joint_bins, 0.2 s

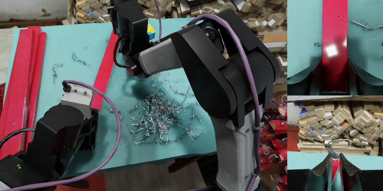R joints 23 126 69 53 21 -3, 564 -59 101, 100 3 -7, 3 -100 7, 12. L joints -39 69 17 12 -15 -12, 242 78 23, 73 -27 -62, -35 -94 0, 39. Camera 51 -3 549, 43 -14 -89, -17 -98 7

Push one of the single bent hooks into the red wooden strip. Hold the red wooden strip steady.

128 131 132 127 128 129 0 128 128 128 128 128 128 100
